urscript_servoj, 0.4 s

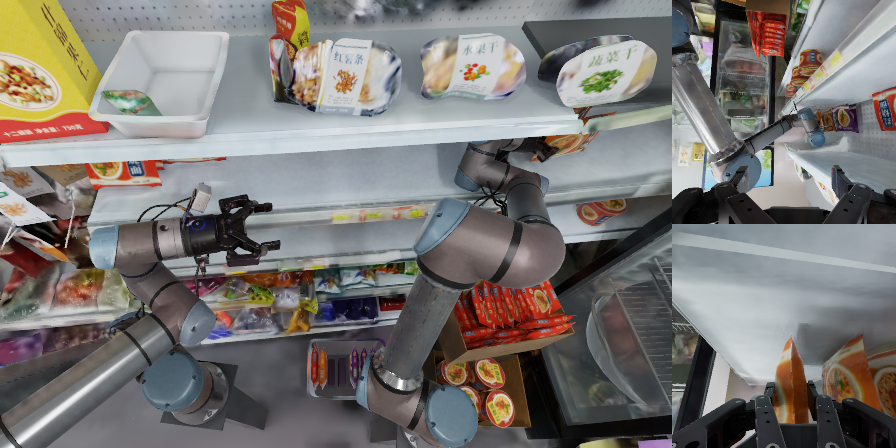R joints 72 -58 86 -172 -134 28, 726 -599 1279, 33 -85 -41, 93 36 0, 38. L joints 57 -129 144 -185 -125 7, 280 101 1416, 36 -92 -14, 93 37 0, 87. Camera -89 -44 2042, 52 4 -85, 11 -99 3
servoj([1.2548, -1.0194, 1.5068, -3.0026, -2.3442, 0.4816]) # right
rq_move(146) # right
servoj([0.9986, -2.2443, 2.5157, -3.2368, -2.1794, 0.1171]) # left
rq_move(3) # left

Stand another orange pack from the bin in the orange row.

servoj([1.2917, -0.9162, 1.3638, -2.9424, -2.3764, 0.5119]) # right
rq_move(255) # right
rq_move(1) # left
